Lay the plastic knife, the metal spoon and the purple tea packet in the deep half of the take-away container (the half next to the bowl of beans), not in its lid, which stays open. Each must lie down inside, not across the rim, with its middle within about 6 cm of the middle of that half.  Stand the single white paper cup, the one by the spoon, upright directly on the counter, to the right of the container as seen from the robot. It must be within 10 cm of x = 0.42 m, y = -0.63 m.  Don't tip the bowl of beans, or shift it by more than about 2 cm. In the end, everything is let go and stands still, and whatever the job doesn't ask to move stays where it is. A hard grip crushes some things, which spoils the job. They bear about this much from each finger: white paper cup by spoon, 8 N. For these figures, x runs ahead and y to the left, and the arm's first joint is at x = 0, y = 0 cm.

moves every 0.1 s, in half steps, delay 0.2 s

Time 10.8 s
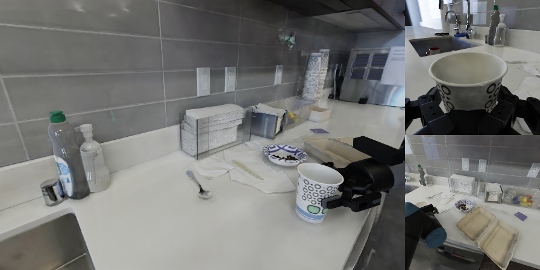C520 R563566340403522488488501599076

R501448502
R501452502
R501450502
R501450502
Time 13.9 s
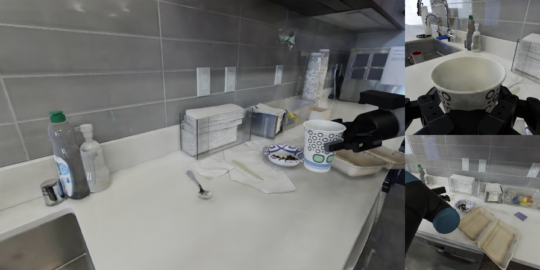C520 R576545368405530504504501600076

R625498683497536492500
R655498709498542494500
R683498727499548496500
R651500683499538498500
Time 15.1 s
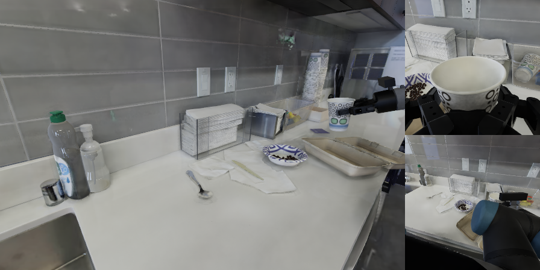C520 R633543436420535548551499586076

R721514629508540512500
R726518618508540512500
R716522601509536513500
R696524581508532512500
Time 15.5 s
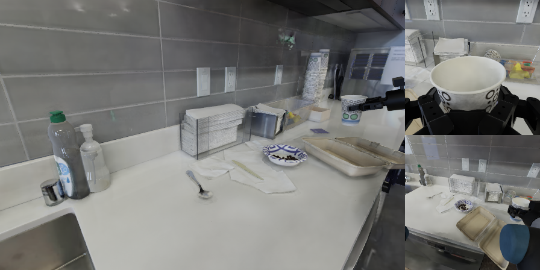C520 R661543454429530563566498575076

R665524560508526512500
R633524544507520510500
R595522528503514508500
R562518517502508506500
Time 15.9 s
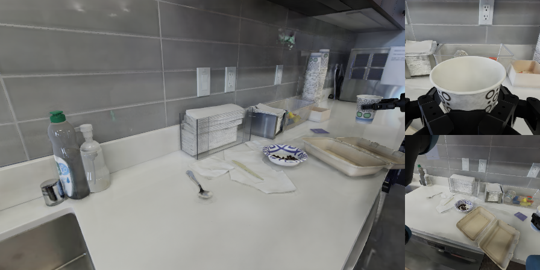C520 R684544464436525573575499566076

R534516508501506504500
R518514505
R508512502
R506512501
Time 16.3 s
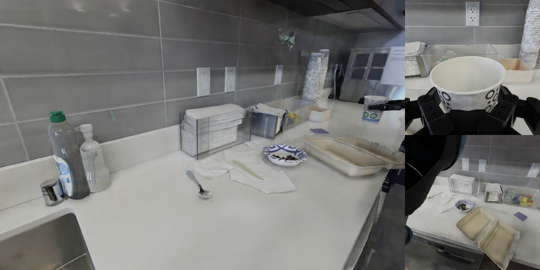C520 R691545466439523576578499563076

R503510501
R503510501
R500508500
R500504500
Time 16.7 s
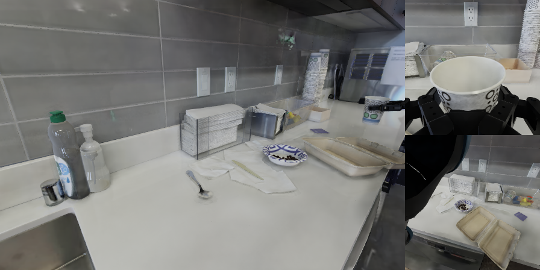C520 R691546466439523576578500563076

hold
hold
hold
hold
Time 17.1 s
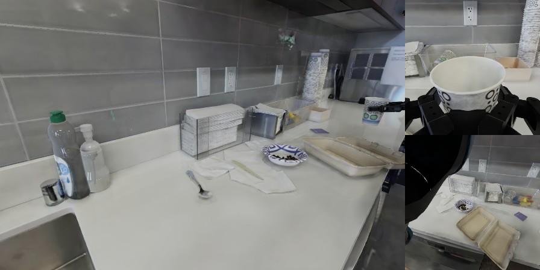C520 R691547466439522576578500563076

R501542502
R501624502
R500666500
R499648498
R496608498
R495562496
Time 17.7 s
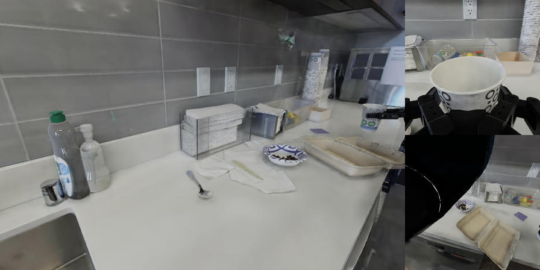C520 R692560466439522576578500563076

R496532498
R498516497
R499510498
R499506498
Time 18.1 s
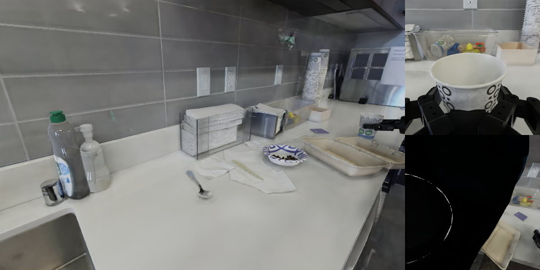C520 R691567466439522576578500563076

hold
hold
hold
hold
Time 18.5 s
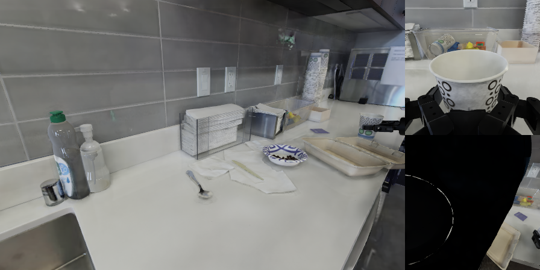C520 R691568466439522576578500563076

hold
R500498500500500500509
R500498500500500500509
R500498500500500500509
R500498500500500500509
hold
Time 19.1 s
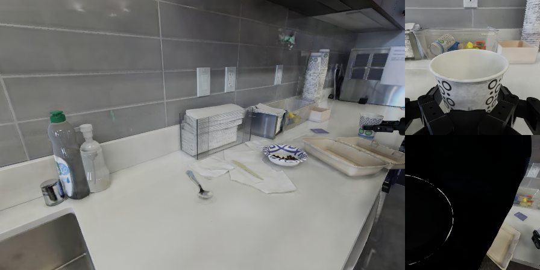C520 R691568466439522576578500563079

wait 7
R507492493
R513488484
R519482475
R523478470
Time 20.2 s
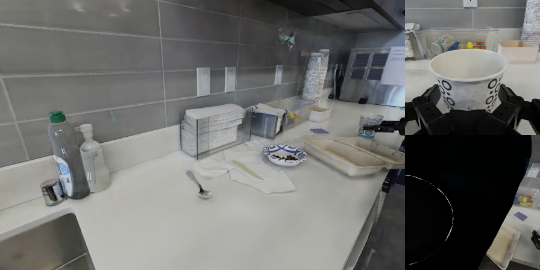C520 R692568465439523576578501563085

R527476468
R528474467
R523476470
R521470474
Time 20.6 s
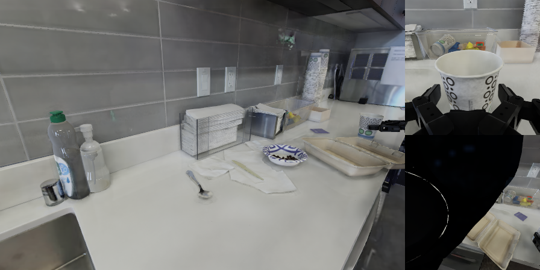C520 R694566462439523576578501563085

R516464477
R516458480
R514456481
R515452483
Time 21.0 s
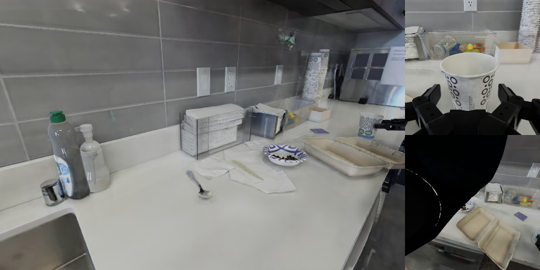C520 R697563459439523576578501563085

R515452483
R512460485
R507460493492500491500
R503458498483500485500
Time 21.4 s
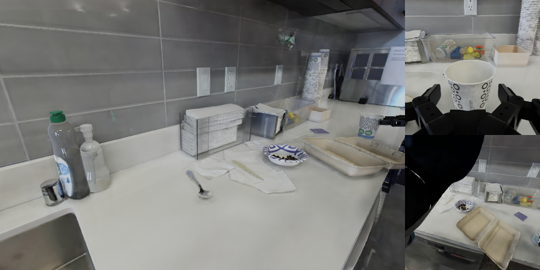C520 R698559457439523576578501563085

R499456503476500478500
R497452507471500474500
R496450508467500472500
R494450509467500472500
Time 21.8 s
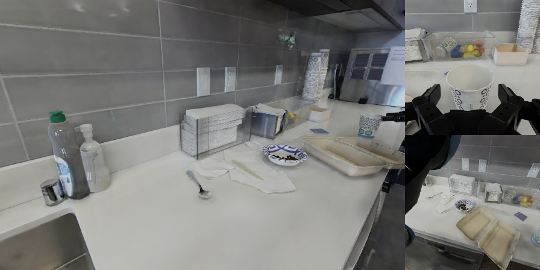C520 R699555456440530574578501563085

R494450509466500470500
R494450509466498470500
R494450509466498470500
R494448509466500470500
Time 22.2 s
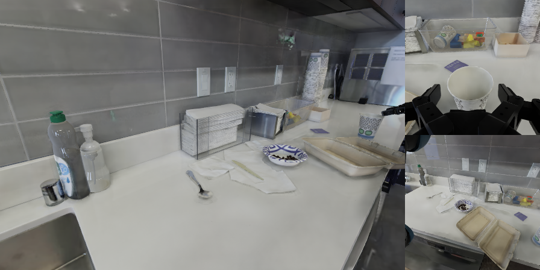C520 R699549457445549568578501563085

R494448509466500470500
R493448507466500470500
R493448507466500470500
R493446507464500468500
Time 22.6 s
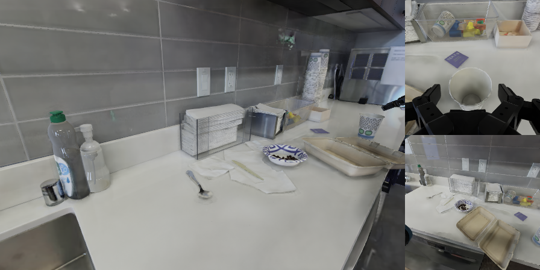C520 R698545457451563560578501563085

R494448509466500470500
R494446509466500470500
R494446509466500470500
R493446507466500470500
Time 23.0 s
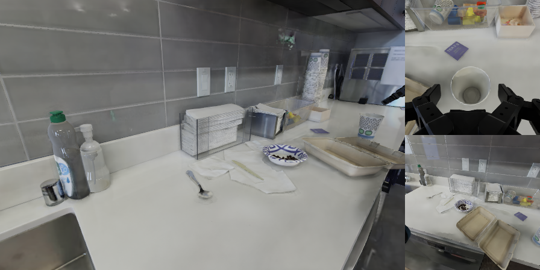C520 R697540458460577549578501563085

R494458506473500477500
R496472505483500485500
R498486504490500492500
R498496504495500496500
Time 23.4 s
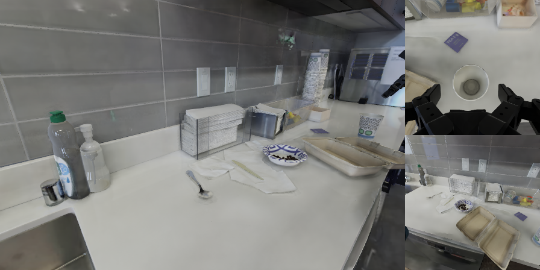C520 R697533458470588537578500563085

R498502504
R499504506
R499506506
R499506503
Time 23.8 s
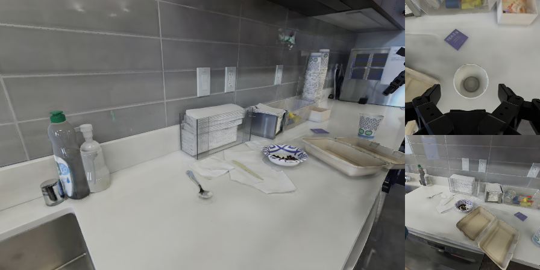C520 R697531458472589535578500563085

R499504503
hold
hold
hold
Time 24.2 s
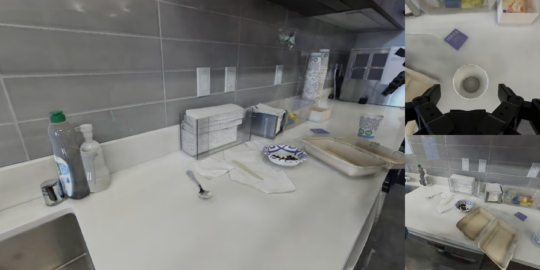C520 R697532459472589535578500563085

hold
R497502502
R489512512494506502500
R477526527487512502500
R461546543477520501500
R446564560469528501500
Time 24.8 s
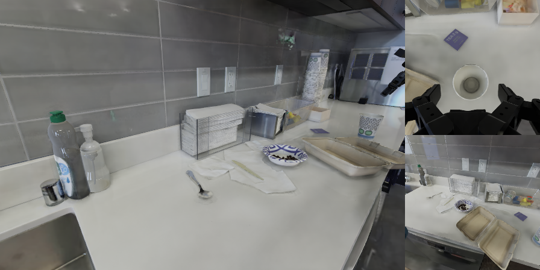C520 R696533460472590534579501562085

R429582574463536498500
R411596583458544495500
R397606591456550491500
R384614592455554487500
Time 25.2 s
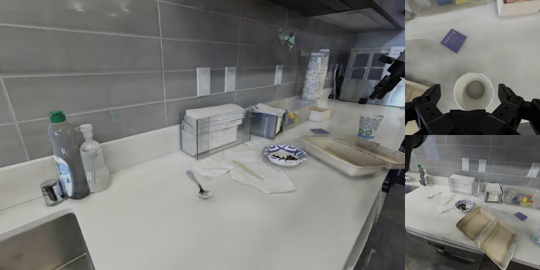C520 R689541468475593526586509551085

R375616591457556483500
R370616587461554481500
R370612580466552477500
R378604570473548477500
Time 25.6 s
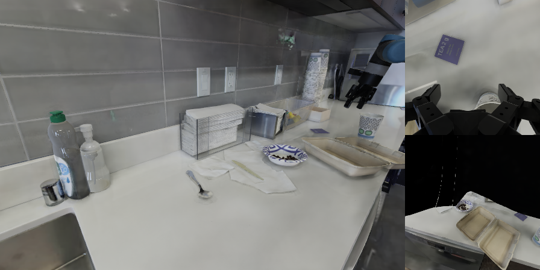C520 R677553478483598514594512531085

R389592557477544477500
R407576545484536480500
R429556531489526483500
R453536519493516490500
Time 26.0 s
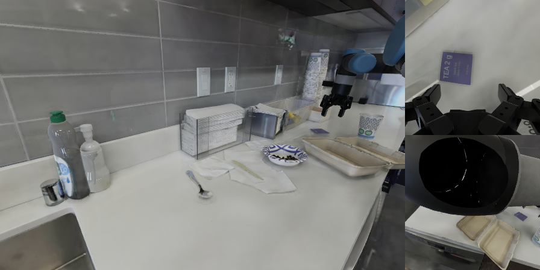C520 R661567487495600503600504508085

R473522511496510493500
R486512504498506497500
R494506502
R497504499
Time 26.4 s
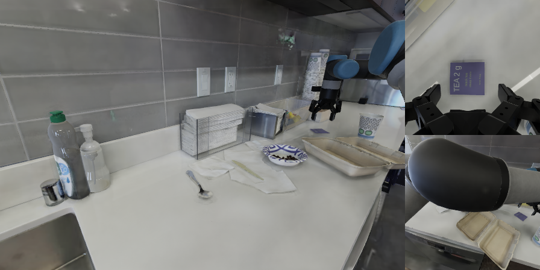C520 R655571490500600500600500501085

hold
hold
hold
hold
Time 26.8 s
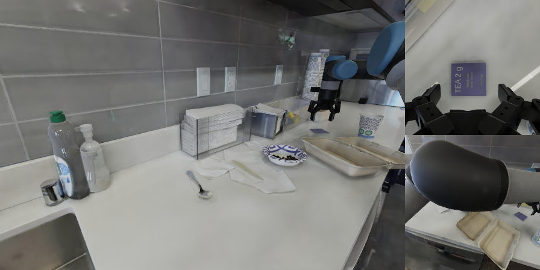C520 R655571490500600500600500500085

R501526497
R498574494
R497598492
R497588492
R498564494
R499538496
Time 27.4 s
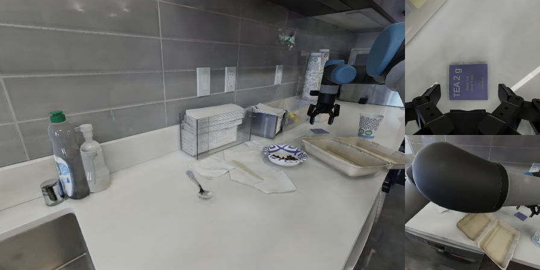C520 R655577489500600500600500500085

R499520498
R499510498
R499506498
R499504498
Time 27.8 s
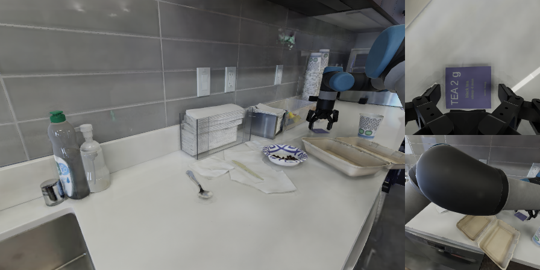C520 R655583489500600500600500500085

hold
hold
hold
hold
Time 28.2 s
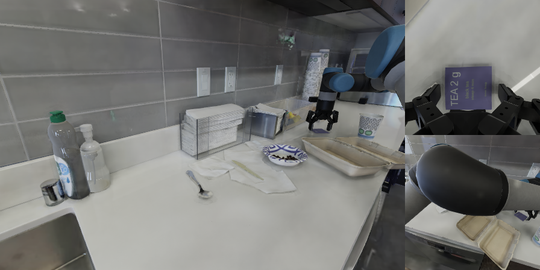C520 R655584489500600500600500500085

hold
R500498500500500500471
R500498500500500500471
R500498500500500500471
hold
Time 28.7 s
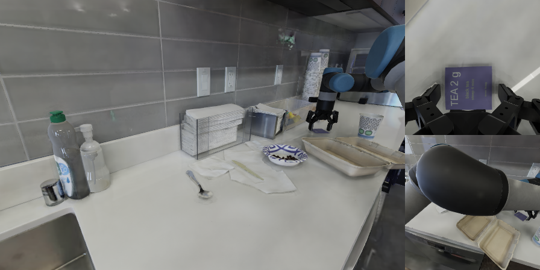C520 R655584489500600500600500500085

R500498500500500500482
R500500500500500500494
R500500500500500500494
R500500500500500500494
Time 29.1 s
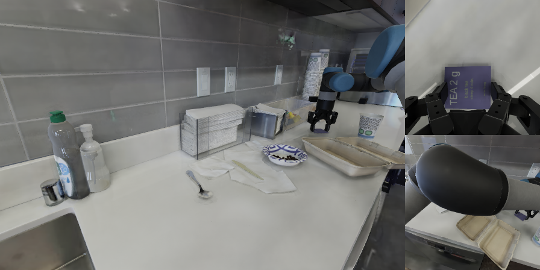C520 R655583489500600500600500500062

hold
R500488500
R500476500
R500464500
R500452500
R501444502
R501440502
R502448503
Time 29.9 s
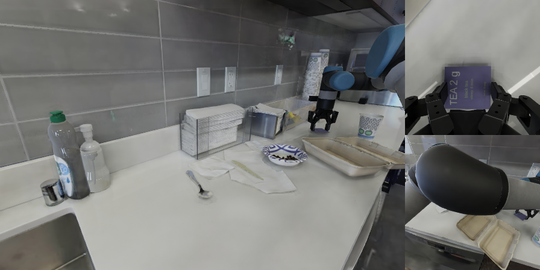C520 R655582488500600499600500500062

R502458503
R502466503
R502472503
R502476503
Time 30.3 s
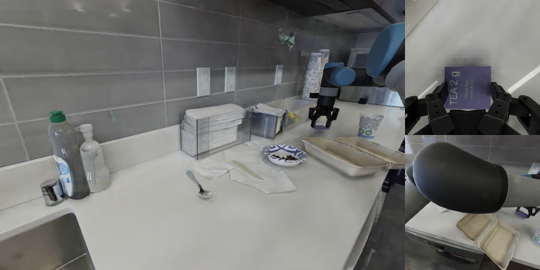C520 R654578488500600499600500500062

R502476503
R502478503
R502484503
R501490502
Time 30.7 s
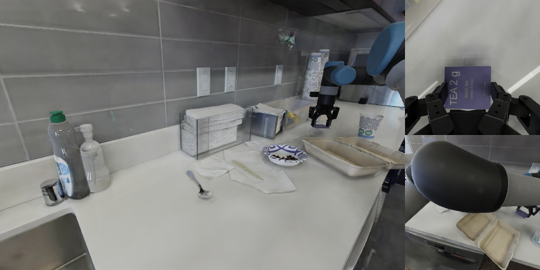C520 R655576488500600499600500500062

hold
hold
R500504500
R500506500
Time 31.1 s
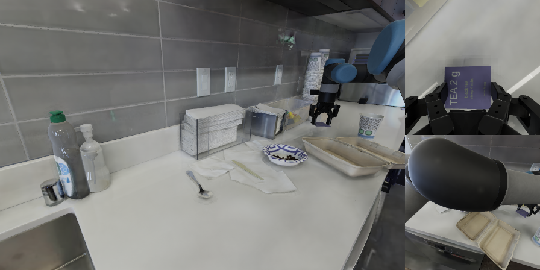C520 R655574489500600500600500500062

R500506500
R500506500
R500506500
R500506500
R500506500
R500506500
R499504496498502501490
R494498487498508501490
R486490476498516501490
R477478458498526501490
R467460440500536500490
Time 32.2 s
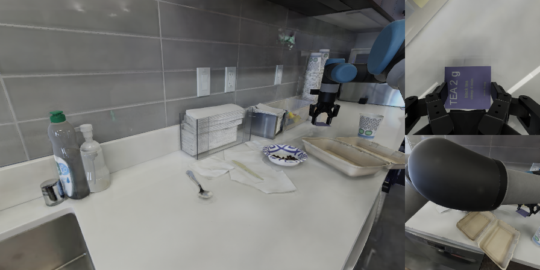C520 R654575488500600500600500499062

R457448421500546500490
R449440402502556499490
R441436383502564499490
R435434363502572499490
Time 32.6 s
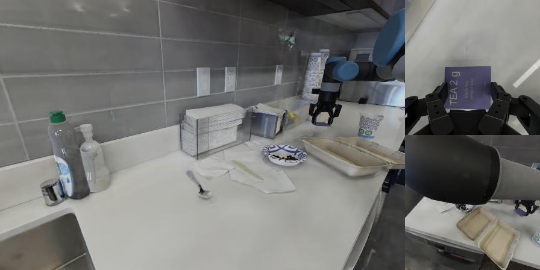C520 R651571481500600499598500483062

R431436346502576499490
R427440330502580499490
R425448319502582499490
R424458308502584499490
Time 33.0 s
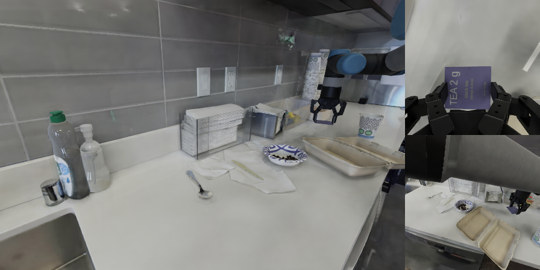C520 R643564464500600499589500454062

R425468302502584499490
R427478301502582499490
R431488303502580499490
R436496312502574499490
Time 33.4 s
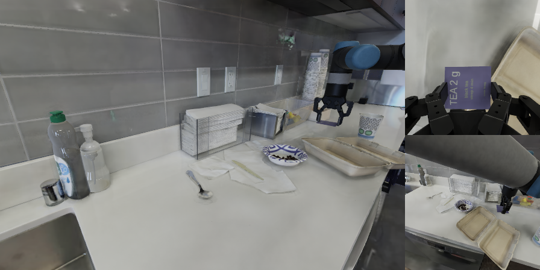C520 R635560445500600499570499429062

R443502321502568499490
R450508339502562499490
R459510359502552499490
R467510385500542500490
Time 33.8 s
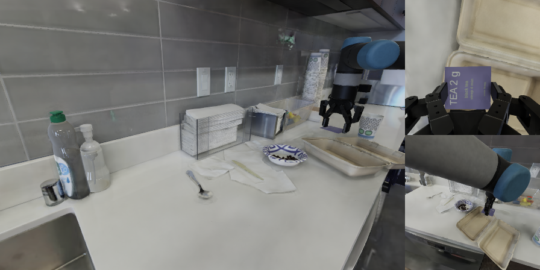C520 R627560420500600499542499409062

R475508416500530500490
R482504445500520500490
R489502466502512499490
R493498483502506499490
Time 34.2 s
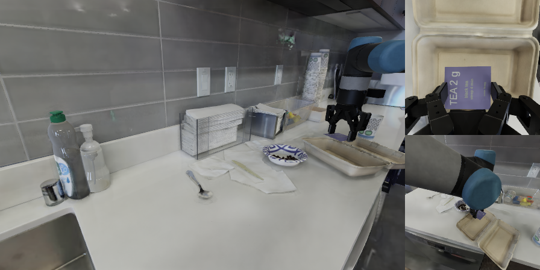C520 R623561407500600499526499403062

R496498491
R497496495
R498496497
R498496497
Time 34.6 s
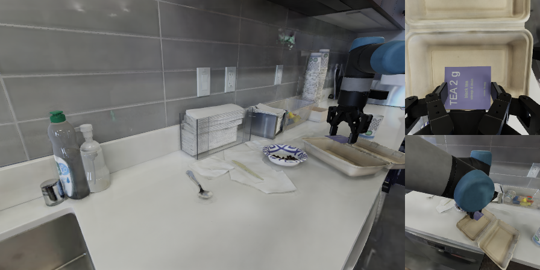C520 R623561405500600499523499403062

hold
hold
hold
hold
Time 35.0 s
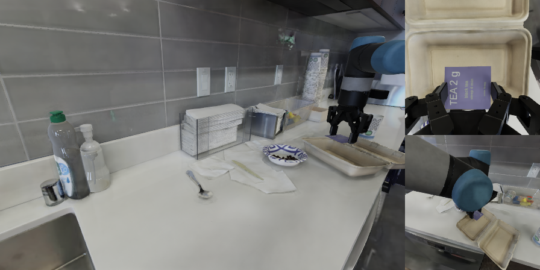C520 R622561405500600500523500403062

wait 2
R505528504
R512584507500498500490
R518638505500496500490
R518654502
R515626497
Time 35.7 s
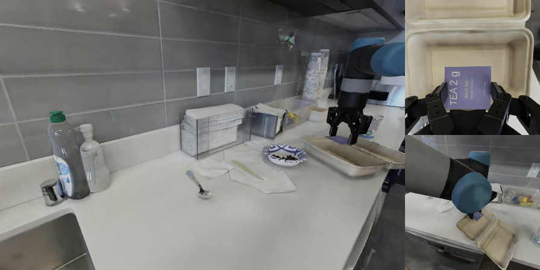C520 R623564405501600500523500403062

R509586496
R507552496
R505530497
R503518498
